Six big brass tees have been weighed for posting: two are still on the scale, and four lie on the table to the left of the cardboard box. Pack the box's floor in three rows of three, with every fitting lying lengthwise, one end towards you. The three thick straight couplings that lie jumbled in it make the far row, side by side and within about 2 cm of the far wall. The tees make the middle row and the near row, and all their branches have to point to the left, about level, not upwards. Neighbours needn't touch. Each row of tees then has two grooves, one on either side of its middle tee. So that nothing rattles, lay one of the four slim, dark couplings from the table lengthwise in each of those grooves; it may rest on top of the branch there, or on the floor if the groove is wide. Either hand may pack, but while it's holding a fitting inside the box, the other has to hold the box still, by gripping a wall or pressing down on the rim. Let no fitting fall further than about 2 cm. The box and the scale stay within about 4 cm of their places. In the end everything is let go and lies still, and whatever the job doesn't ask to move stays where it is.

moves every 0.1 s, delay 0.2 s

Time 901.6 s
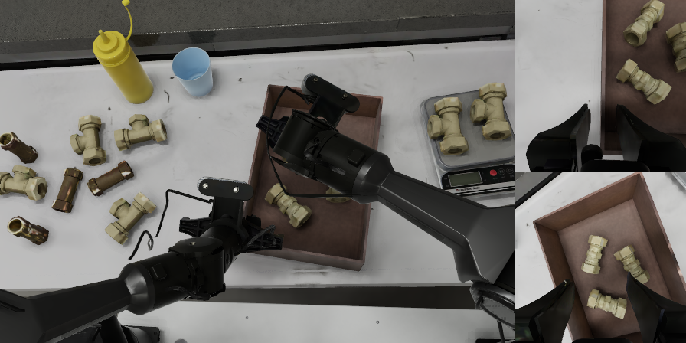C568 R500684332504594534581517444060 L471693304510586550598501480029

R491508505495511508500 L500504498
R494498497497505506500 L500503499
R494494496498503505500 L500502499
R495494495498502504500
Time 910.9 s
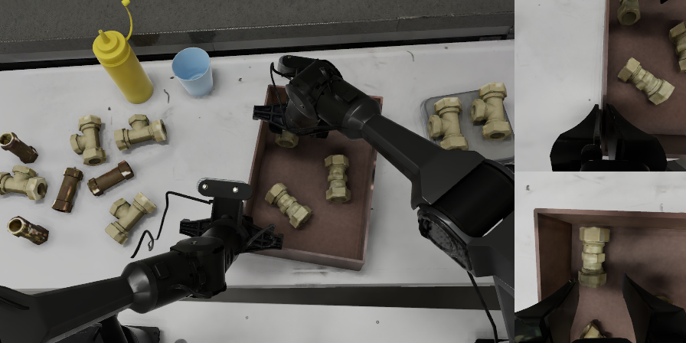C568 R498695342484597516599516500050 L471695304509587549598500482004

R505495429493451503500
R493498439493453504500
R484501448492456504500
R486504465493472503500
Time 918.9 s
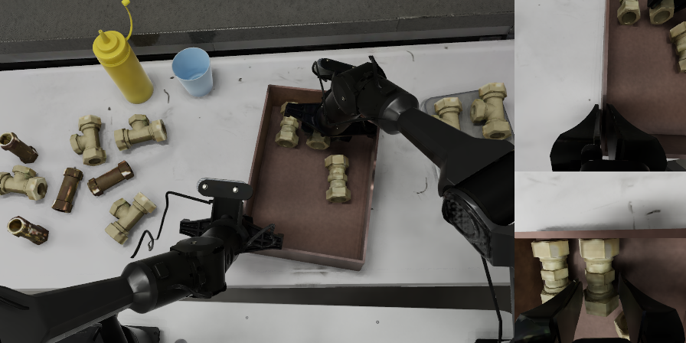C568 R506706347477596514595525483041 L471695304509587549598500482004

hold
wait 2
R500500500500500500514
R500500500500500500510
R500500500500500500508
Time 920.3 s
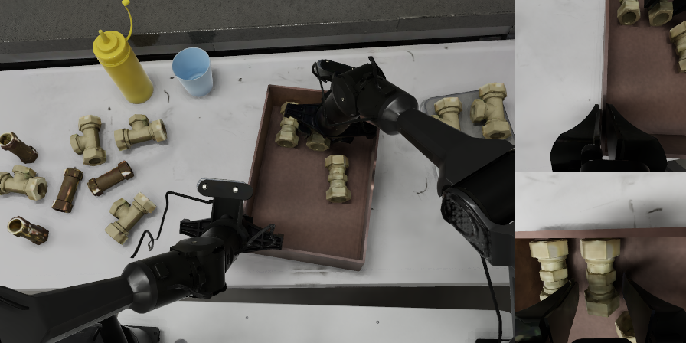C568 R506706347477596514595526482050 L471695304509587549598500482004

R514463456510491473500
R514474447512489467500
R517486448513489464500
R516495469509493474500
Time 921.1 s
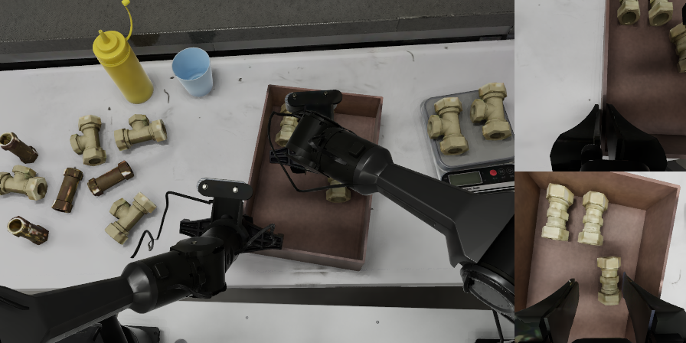C568 R508690328510595529600490499050 L471695304509587549598500482004

R511503501501500494500
R509503501501500495500
R506502501501500496500
R504502500
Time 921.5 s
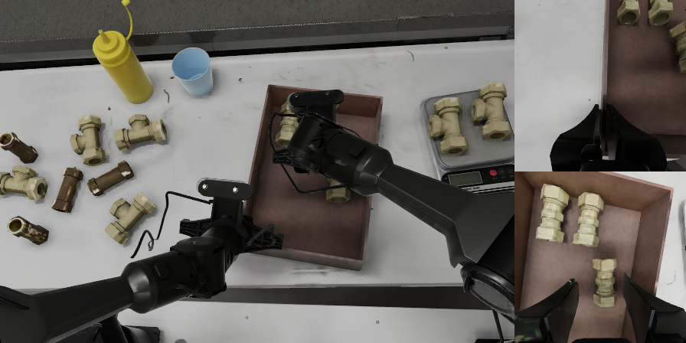C568 R510690329512595529599487499050 L471695304509587549598500482004

R502502499
R501502499
hold
hold
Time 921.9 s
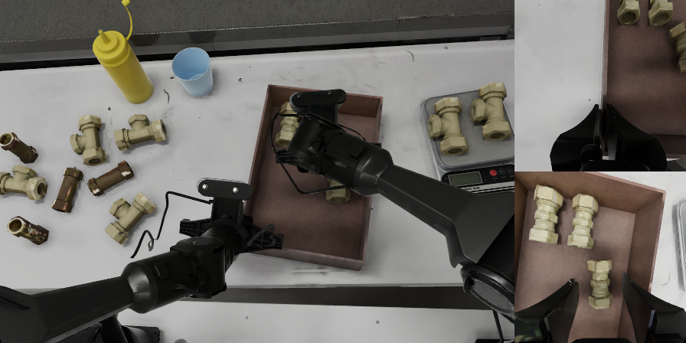C568 R512690329515594530599485499050 L471695304509587549598500482004

R503522500498500499509
R507543500496501498509
R507549502497501498505
R505544507
R503524507
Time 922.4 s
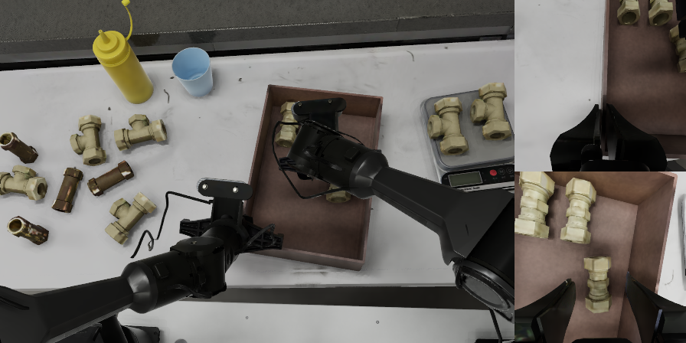C568 R513698327518595527598482499058 L471695304509587549598500482004

R501510506
R500502504
R499501503
R500501503
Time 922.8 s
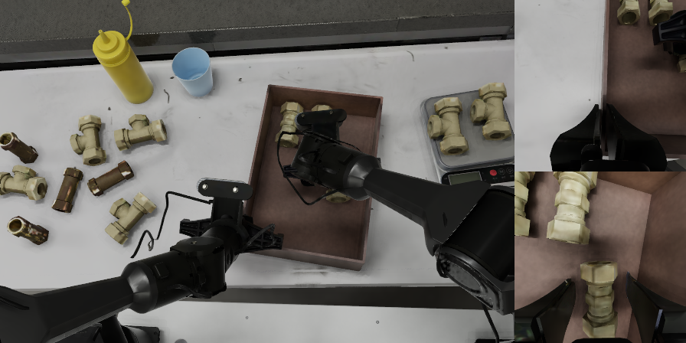C568 R514706329518595527598481499058 L471695304509587549598500482004

R500501503
R500500502
hold
hold
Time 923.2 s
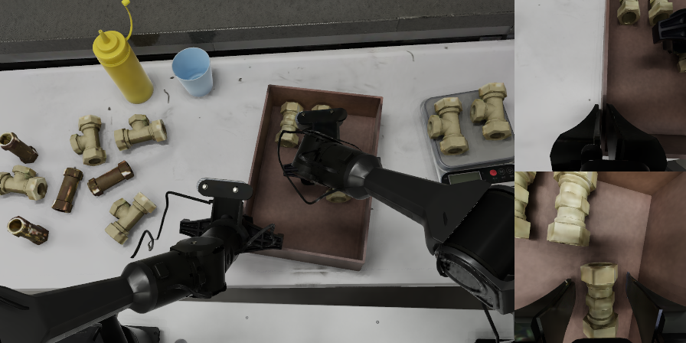C568 R514706329518595527598482499058 L471695304509587549598500482004

hold
R500500500499500501460
R500500500499500500460
R500500500499500500460
R500500499499500500460
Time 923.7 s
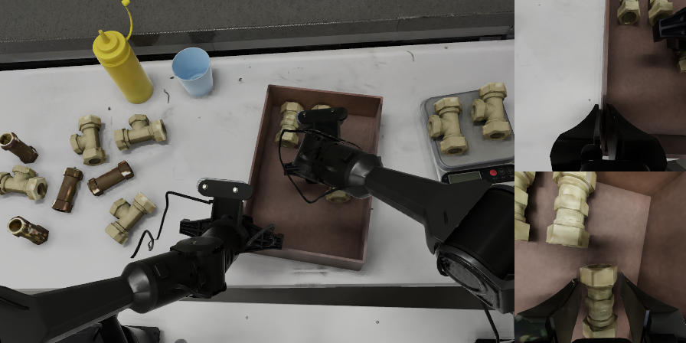C568 R514706329517595527598482498042 L471695304509587549598500482004

R500500499500500500460
R500500499500500500460
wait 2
R500487500
R500474501
R505467516501504501490
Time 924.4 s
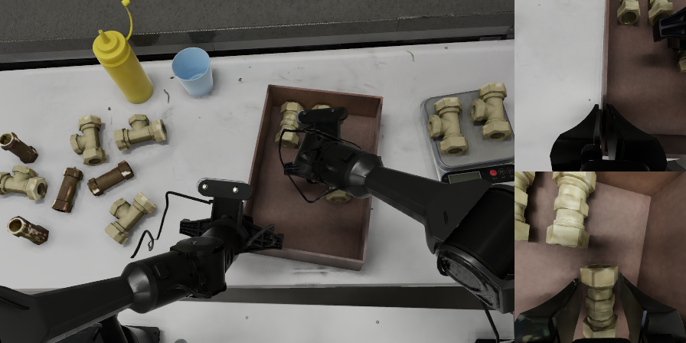C568 R514706329517595527598482498042 L471695304509587549598500482004

R508461532504507503490
R512464547506510504490
R514469552507511504490
R513477548506510503490
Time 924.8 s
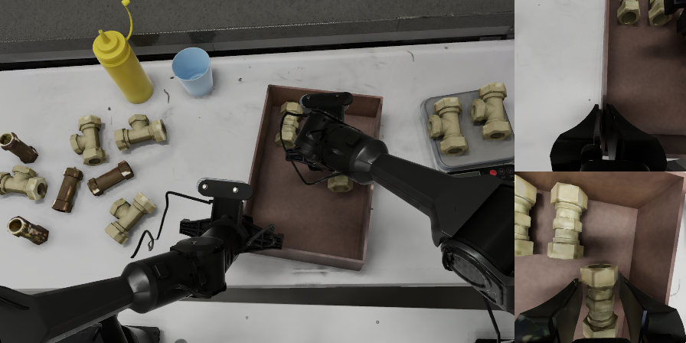C568 R516699335518595525598484493042 L471695304509587549598500482004

R511483542506508503490
R506486526505504502490
R501487514504501501490
R498488507503500501490
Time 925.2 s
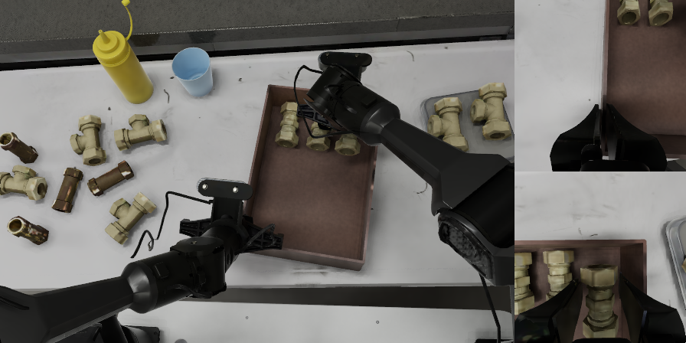C568 R521695349518594527597487481042 L471695304509587549598500482004

R497487505503499501490
R497487505504499501490
R497487505504499501490
R497488505503499501490
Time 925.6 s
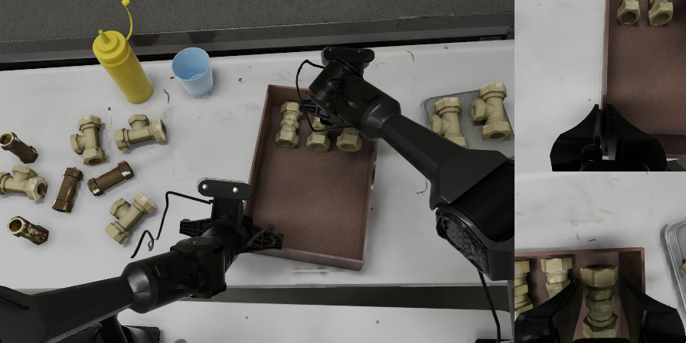C568 R522696350519594527597486480042 L471695304509587549598500482004

R498489504503499501490
R499491503
R500495501
hold
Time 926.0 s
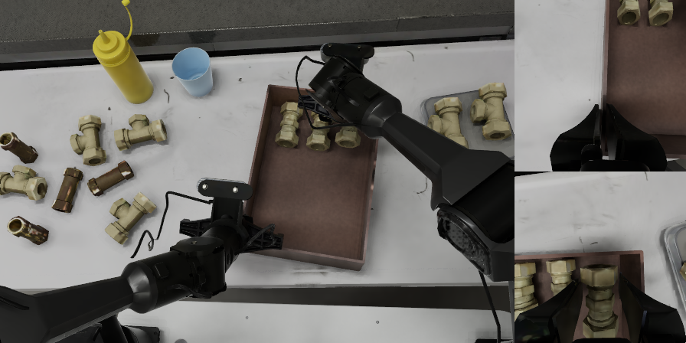C568 R521693351518594529597488480042 L471695304509587549598500482004

hold
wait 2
R503519503497500498490
R505537505493500496490
R504544504493500496490
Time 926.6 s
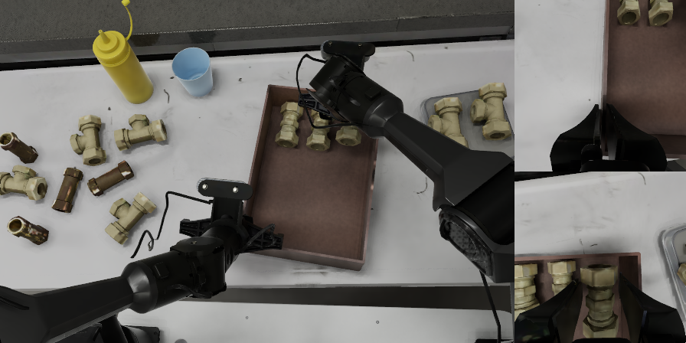C568 R521693351518594530597488480042 L471695304509587549598500482004

R505543502494501497490
R502527501496501499490
R501513501
R501506500
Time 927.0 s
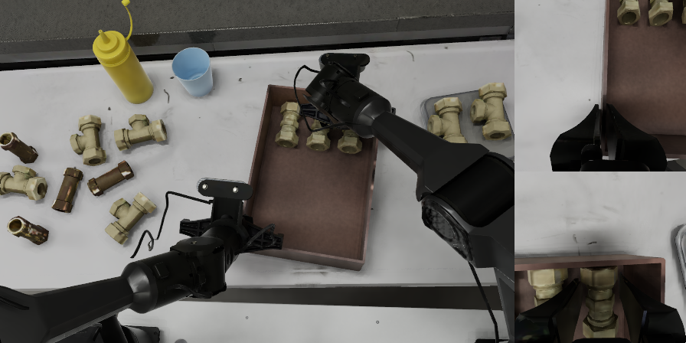C568 R523704352522595524597482482042 L471695304509587549598500482004

R501504501
R500504501
R500504501
R501503500
R500503499
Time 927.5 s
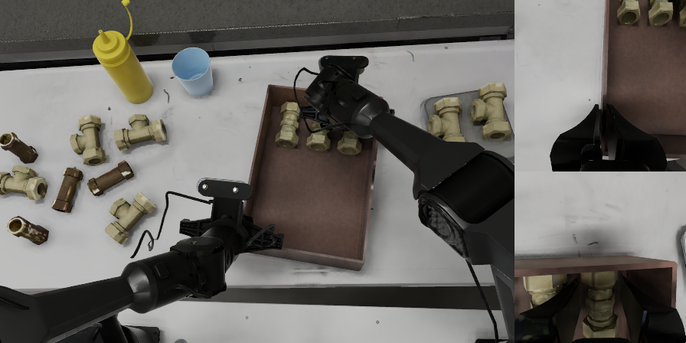C568 R523706352522595523597482482042 L471695304509587549598500482004

R500502499
hold
hold
hold
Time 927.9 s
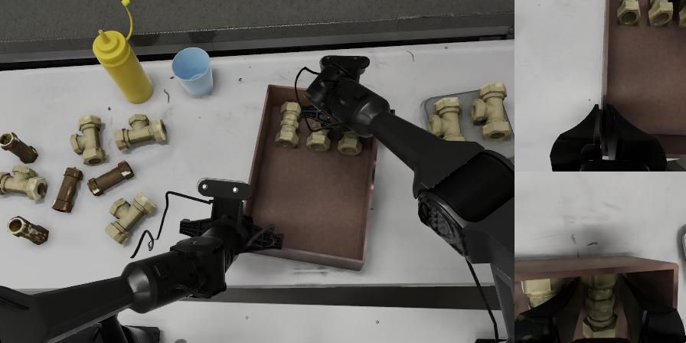C568 R523706352522595523597482481042 L471695304509587549598500482004

R500501499500500500514
R500501499500500500509
R500501499500500500507
hold
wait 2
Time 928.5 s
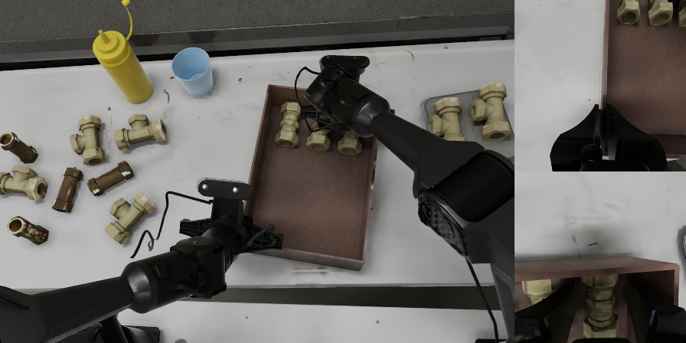C568 R523706353522595523597482481051 L471695304509587549598500482004

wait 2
R497484495502500501500
R493468491504500503500
R497451490505498504500
R502443489504496503500
R524450485501493501500
R542459481498491500500
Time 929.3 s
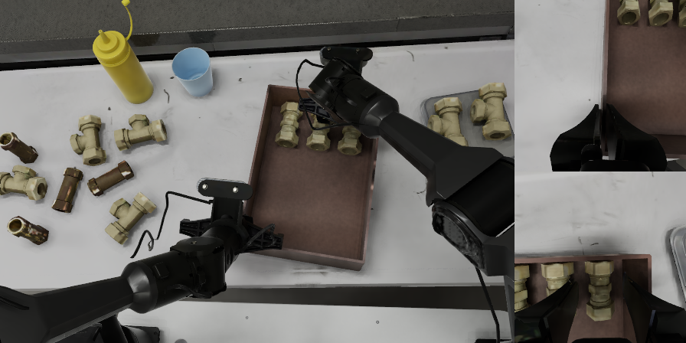C568 R522695352518594528597487482051 L471695304509587549598500482004

R560476479494492499500
R569487479492493499500
R569499479494493500500
R565505481496493501500
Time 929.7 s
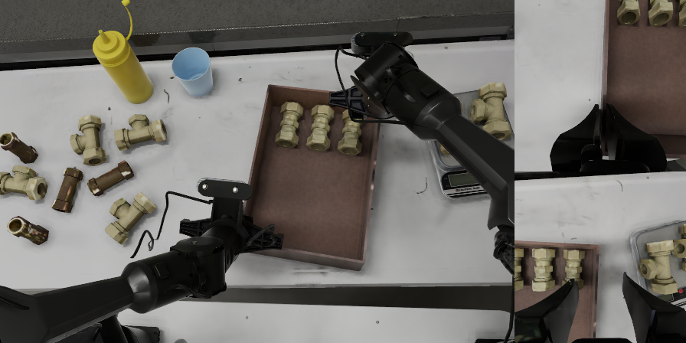C568 R536680345514595528599488489051 L471695304509587549598500482004

R553509485499492502500
R544511489501491503500
R523511496501493502500
R508509501500496502500
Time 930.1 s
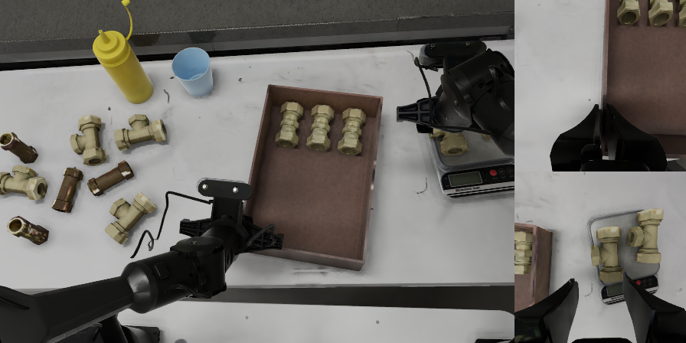C568 R558679336512596525599489496051 L471695304509587549598500482004

R498508504
R496508504
R496508504
R496508504
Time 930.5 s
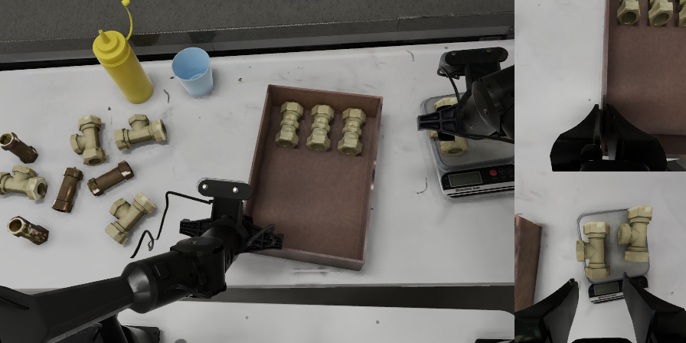C568 R563679334510596527599490500051 L471695304509587549598500482004

R497508503
R498507502
R499505501
R499502501
